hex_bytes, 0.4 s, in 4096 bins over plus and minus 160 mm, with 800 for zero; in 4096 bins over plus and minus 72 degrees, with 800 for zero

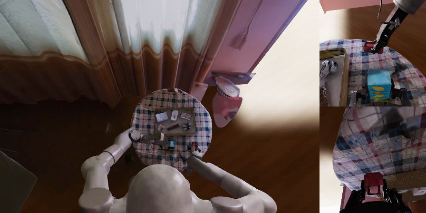R 246 1287 291, 15 87 46, -95 1 31, 31. L 95 1260 306, 92 38 -9, -10 1 -99, 42. Camera 1353, 2 91 42, 100 -2 0

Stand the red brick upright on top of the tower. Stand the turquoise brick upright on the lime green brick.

800800800800800800BF27B67FE81C800800800939
